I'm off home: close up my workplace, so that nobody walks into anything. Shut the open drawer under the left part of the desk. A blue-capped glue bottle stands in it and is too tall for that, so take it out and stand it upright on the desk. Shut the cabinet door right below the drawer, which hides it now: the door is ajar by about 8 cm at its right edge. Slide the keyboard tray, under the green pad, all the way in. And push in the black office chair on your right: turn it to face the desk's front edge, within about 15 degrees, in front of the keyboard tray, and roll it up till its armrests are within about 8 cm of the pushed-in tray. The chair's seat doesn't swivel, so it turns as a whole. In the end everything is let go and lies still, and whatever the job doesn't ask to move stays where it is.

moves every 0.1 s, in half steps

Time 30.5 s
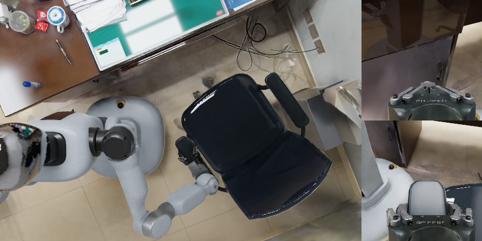C593 R494915198465579551582500557076e464790138 L336944244504561579600500495000e295818157

R463500555510506509490
R462500553512506508490
R463500555514506508490
R462500557514506509490e502516506
R464500557514506509490e507516506
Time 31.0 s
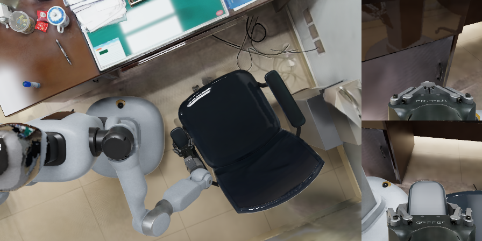C593 R487914210464571561586500551076e462794138 L336944244504561579600500495000e295817157

R465500554514504509490
R464500552516502509490
R463500555516500509490 Le512496491
R463502555514500509490 Le512496491
R465502554514500508490
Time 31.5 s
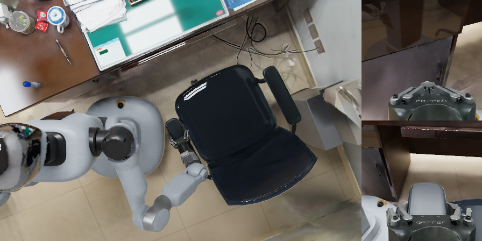C593 R481914223462560570588500548076e462799140 L336944244504561579600500495000e297817156

R464502552514500508490e506522510
R464502550511498506490e509520512
R461502549508496505490
R462502551508496503490
R461502554505496502490
